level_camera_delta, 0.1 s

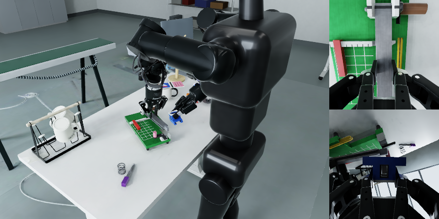R 38 569 901, -75 56 -36, 25 -27 -93, 39. L -57 633 1000, -6 99 12, 89 0 45, 26. Camera 704, 0 52 86, 100 0 0

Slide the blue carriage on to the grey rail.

R490497475503491514461 L500500500500500500474
